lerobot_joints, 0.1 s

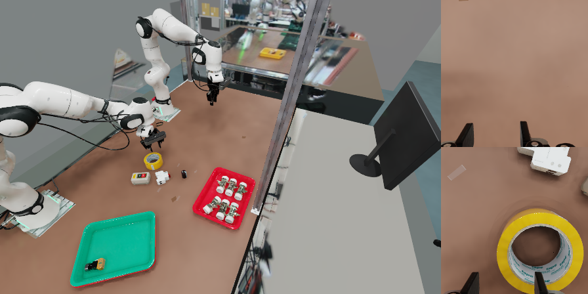R joints 44 27 18 -107 -8 133 94, 297 40 121, -3 3 -100, -47 -89 -1, 54. L joints 8 -3 -19 -117 -2 113 -10, 521 412 307, -1 0 -100, -1 -100 0, 46. Camera 1007 -563 968, -29 65 -70, 91 42 2
{"right_j1.pos": 44.3, "right_j2.pos": 27.1, "right_j3.pos": 18.2, "right_j4.pos": -107.1, "right_j5.pos": -8.0, "right_j6.pos": 132.9, "right_j7.pos": 94.0, "right_grip.pos": 60, "left_j1.pos": 7.6, "left_j2.pos": -2.8, "left_j3.pos": -18.7, "left_j4.pos": -117.3, "left_j5.pos": -1.5, "left_j6.pos": 112.9, "left_j7.pos": -10.1, "left_grip.pos": 52}

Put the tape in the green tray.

{"right_j1.pos": 46.3, "right_j2.pos": 29.2, "right_j3.pos": 16.4, "right_j4.pos": -104.2, "right_j5.pos": -10.1, "right_j6.pos": 132.1, "right_j7.pos": 98.3, "right_grip.pos": 60, "left_j1.pos": 7.6, "left_j2.pos": -2.8, "left_j3.pos": -18.7, "left_j4.pos": -117.3, "left_j5.pos": -1.5, "left_j6.pos": 112.9, "left_j7.pos": -10.1, "left_grip.pos": 52}
